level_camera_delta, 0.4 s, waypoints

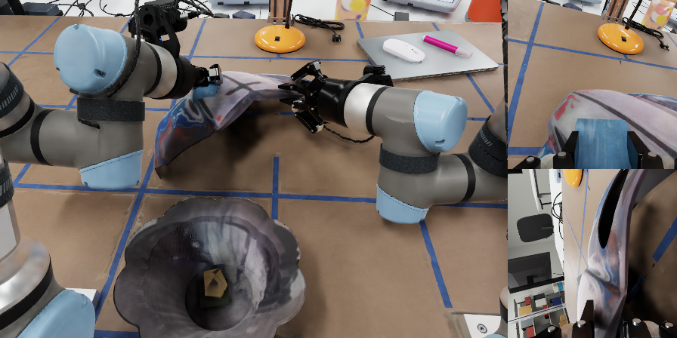R 60 394 572, -61 34 71, 13 93 -34, 22. L -99 381 591, 30 58 76, 95 -28 -17, 44. Camera 481, -1 73 68, 100 1 0

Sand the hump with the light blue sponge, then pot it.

R501503499499500500479 L514496509499500503460
